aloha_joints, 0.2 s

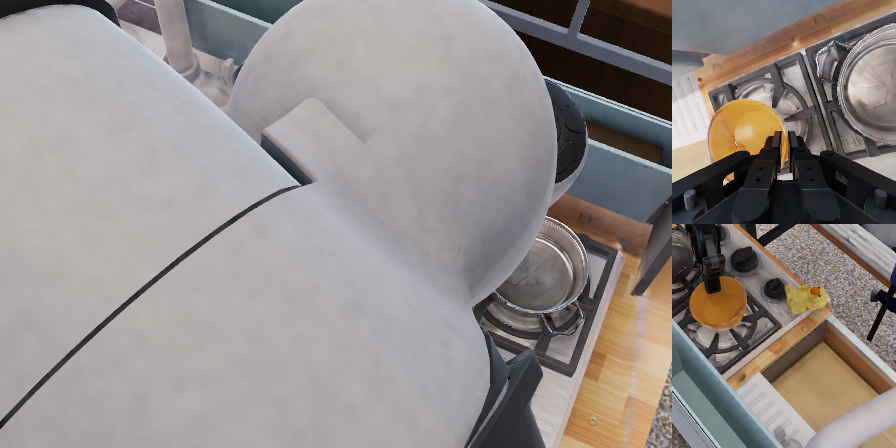R joints 52 -13 -72 -167 11 169 -56, 358 -76 68, 18 20 -96, -32 -91 -25, 7. Camera -10 -157 859, 39 18 -90, 41 -91 0
[0.900, -0.230, -1.257, -2.920, 0.190, 2.953, -0.981, 0.08]

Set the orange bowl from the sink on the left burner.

[1.061, -0.204, -1.395, -2.912, 0.249, 3.003, -1.020, 0.00]
